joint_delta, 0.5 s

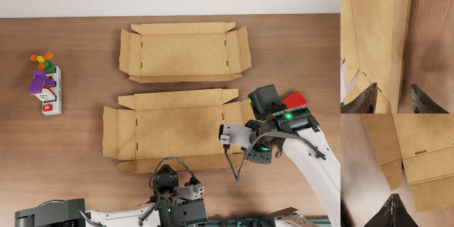R joints 15 76 59 -69 -7 -63, 211 -172 128, 2 13 -99, 98 -21 -1, 0. L joints -79 84 32 -28 -47 9, 159 51 45, 72 2 -69, -69 -7 -72, 39. Camera 33 30 886, 35 1 -94, -1 -100 -1

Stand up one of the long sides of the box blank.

L520515455560490543499
